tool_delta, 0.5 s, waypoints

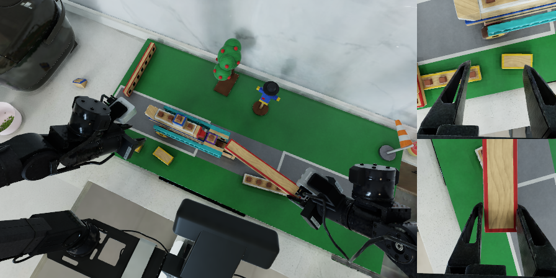R 217 554 32, -40 85 34, 64 -1 77, 32. L -193 550 181, 33 83 45, 79 1 -61, 49. Camera 740, 0 96 29, 100 0 0

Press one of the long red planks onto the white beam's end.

R512489600524507465468 L500487486498494501501
